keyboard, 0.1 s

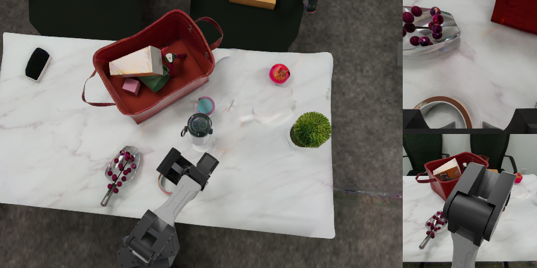R -81 1503 120, -53 77 37, 58 1 82, 40. Camera 1534, 0 99 17, 100 0 0

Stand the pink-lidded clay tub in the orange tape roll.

> d1 r12 s4 k1 z34
